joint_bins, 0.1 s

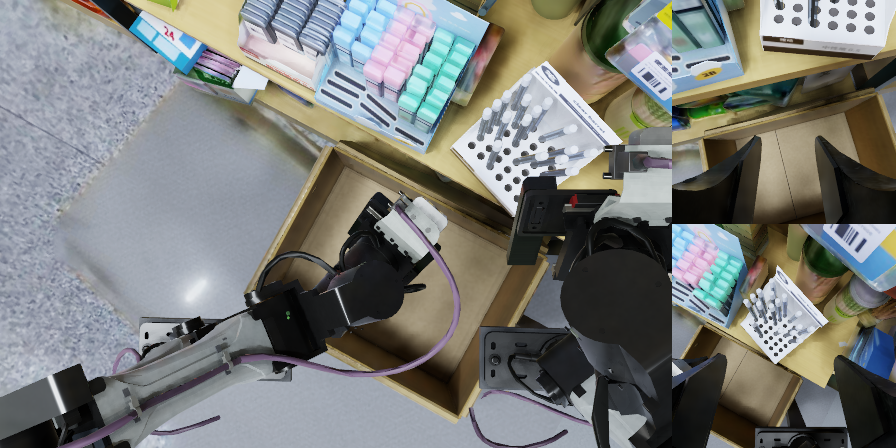R joints 40 48 74 -66 33 23, 194 -172 315, 84 0 -54, 1 -100 2, 87. L joints -66 72 18 20 -21 -13, 176 -32 57, 65 -56 -51, -66 -75 0, 44. Camera 144 -12 872, 3 9 -100, 2 -100 -9

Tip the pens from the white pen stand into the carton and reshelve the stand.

128 128 128 128 128 128 255 129 137 128 140 130 131 114
